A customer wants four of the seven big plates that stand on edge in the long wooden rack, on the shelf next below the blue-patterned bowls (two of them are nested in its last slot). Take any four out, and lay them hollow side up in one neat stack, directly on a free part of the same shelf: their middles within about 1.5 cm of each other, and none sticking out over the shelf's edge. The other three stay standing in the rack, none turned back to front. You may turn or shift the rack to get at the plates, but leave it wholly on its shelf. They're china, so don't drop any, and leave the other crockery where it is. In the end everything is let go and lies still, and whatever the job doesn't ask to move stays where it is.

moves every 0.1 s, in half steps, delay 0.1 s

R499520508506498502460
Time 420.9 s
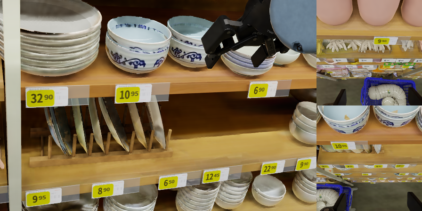C533 R543575404484589542593500535087 L373575342486589544593497536088

R498542516512496502460
R496570526519492505460
R498592533525490507490
R496618544533488508460
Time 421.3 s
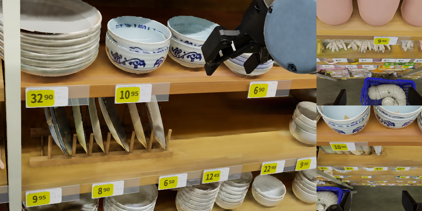C533 R542579406482587545593500537068 L373575342486589544593497536088

R498638551539486510465
R498660557547482511479
R500676562553480513480
R498682568556478515489
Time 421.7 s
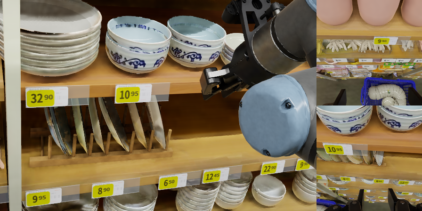C533 R542595412476578557591498542033 L373575342486589544593497536088

R497678570557478513500
R499640553547482511500
R494634560545484511500
R497610548540486509500
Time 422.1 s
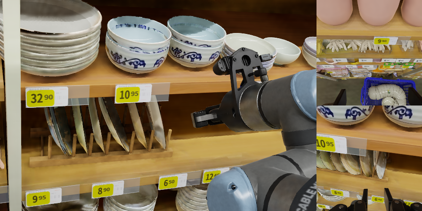C533 R540614421467564569587493548027 L373575342486589544593497536088

R491612557540486509500
R492594548534488506500
R483606568538486508500
R473618588541484509500
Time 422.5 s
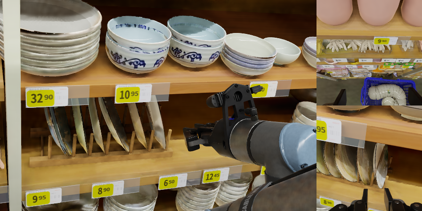C533 R539627428460551576585488552027 L373575342486589544593497536088

R467610599540484509500
R465600604540484509500
R468580591531488508500
R473560577528490506500
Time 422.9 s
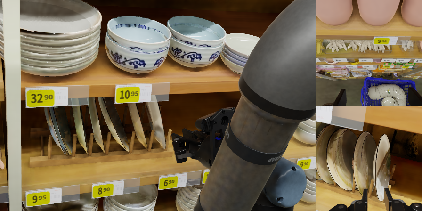C533 R535640439454537581582483555027 L373575342486589544593497536088

R481540557519492505500
R487524540514494503500
R492512522506498502500
R496504511
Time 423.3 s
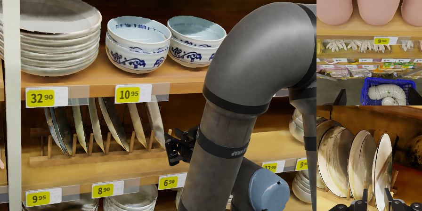C533 R533645447450528582580479556027 L373575342486589544593497536088

R499500504
hold
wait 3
R481506529
R461514558501502498500
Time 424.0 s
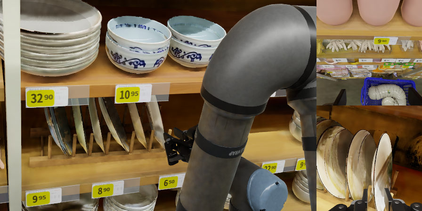C533 R532646448450528582580480556027 L373575342486589544593497536088

R448520576
R442526585501504496500
R455522568
R469516548
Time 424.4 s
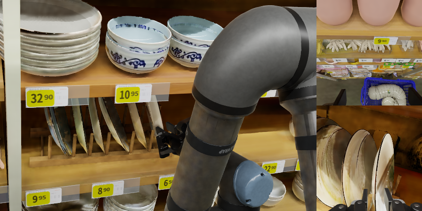C533 R528647454451527582581479555027 L373575342486589544593497536088

R484510526
R494506511
R499504504
hold
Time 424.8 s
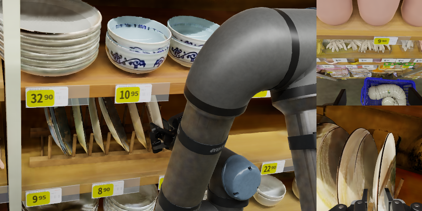C533 R524648460452528583581478554027 L373575342486589544593497536088

hold
hold
hold
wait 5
R500498500499500502473
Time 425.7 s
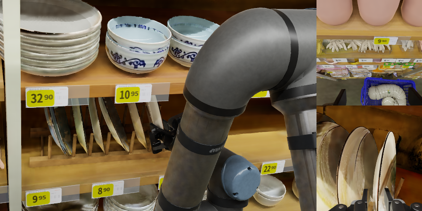C533 R524649460452528583581478554027 L373575342486589544593497536088

R500498500499500502473
R500498500499500502473
hold
R500500500500500500485
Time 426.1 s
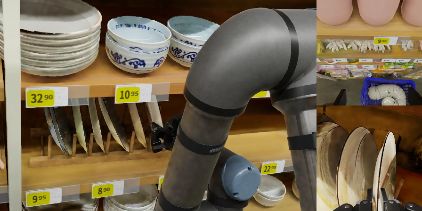C533 R524649460452528583581478555011 L373575342486589544593497536088

R502500501500500500493
R500500500500500500493
R505484498490502509493
R508468497481504516493
R514448486468506528493
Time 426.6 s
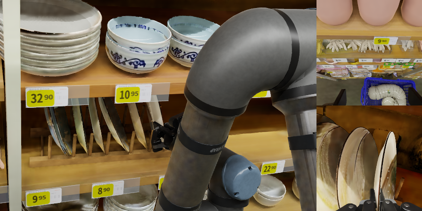C533 R525649460451528583581480555007 L373575342486589544593497536088

R520430475458506538493
R525432452453506534493
R527440433453504527493
R531456401455504513493
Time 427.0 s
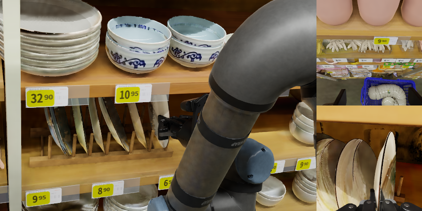C533 R527642457449535579584499554007 L373575342486589544593497536088

R535470372455504500493
R535480357458504493493
R536486349461502490493
R534488348466502489493
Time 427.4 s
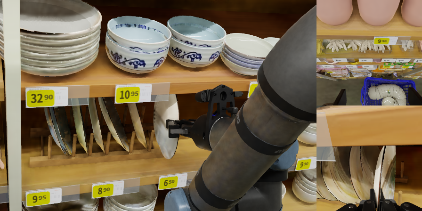C533 R530637446449546573585511552007 L373575342486589544593497536088

R532490352469502491493
R533494373476498489493
R534496393483496487493
R545502427493490478493
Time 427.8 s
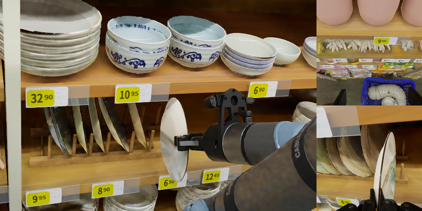C533 R535635427452559565586515549007 L373575342486589544593497536088

R554506452501484470493
R569510488511478459493
R578514514521472450493
R590524551532464439493
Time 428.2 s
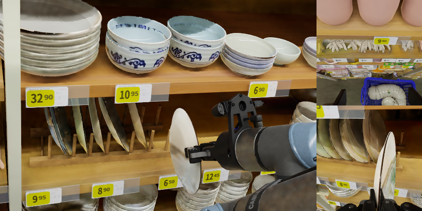C533 R541636420456565562584505554007 L373575342486589544593497536088

R596532581541460430493
R602552609550454425493
R606566632556450421493
R604580648560448420493
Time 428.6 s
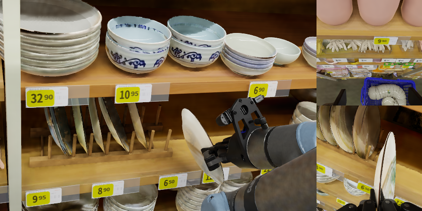C533 R552640428464566566572474565007 L373575342486589544593497536088

R601590656560448420493
R597598663560448420493
R594602666559448422493
R588600664559450424493
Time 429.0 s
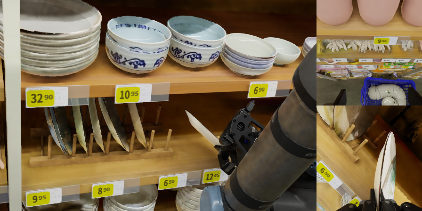C533 R564650447469559574542438567007 L373575342486589544593497536088

R582598661557452428493
R572586645550458436493
R560574630545462444493
R548560606534470455493
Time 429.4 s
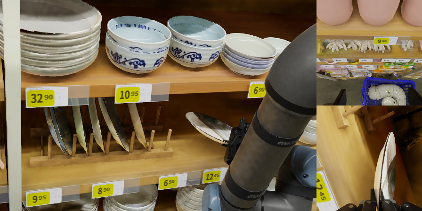C533 R574661467470550581508417554007 L373575342486589544593497536088

R538548587529474464493
R527534564521482474493
R519522546513486482493
R510512525508492490493
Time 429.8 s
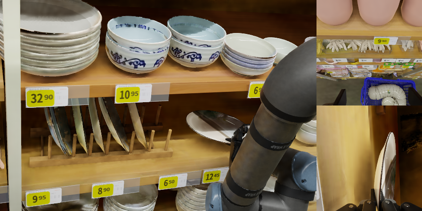C533 R579667478468545584488411543007 L373575342486589544593497536088

R502504511504496495493
hold
hold
hold
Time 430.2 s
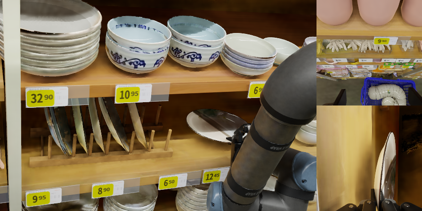C533 R580668480468544584485410541007 L373575342486589544593497536088

hold
R498520499
R499540497504500500493
R501536498
R500524500
R500512500
R500504500
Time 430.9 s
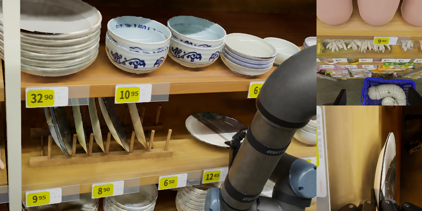C533 R580672480468543585484410540007 L373575342486589544593497536088

hold
hold
hold
R500500500498500499514
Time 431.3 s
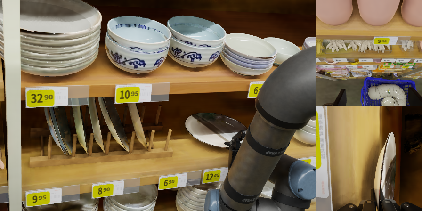C533 R580672480468542585484409539007 L373575342486589544593497536088

R500500500498500499509
R500500500498500499509
R500500500500500500509
R500498500
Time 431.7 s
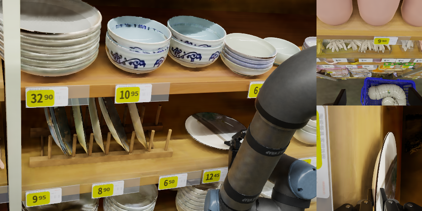C533 R580672480468543585484410540015 L373575342486589544593497536088

hold
hold
hold
hold
